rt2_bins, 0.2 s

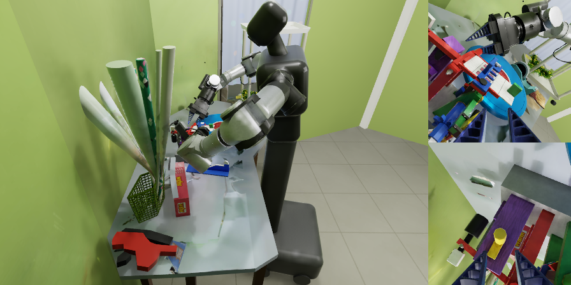R 436 -75 150, 34 71 -61, -87 -2 -50, 30. L 328 155 254, 21 -95 -21, -64 -30 70, 24. Camera 58 1124 886, 17 -81 -57, -98 -20 0

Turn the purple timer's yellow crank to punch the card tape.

0 130 130 126 128 128 128 180 128 128 128 128 128 128 195
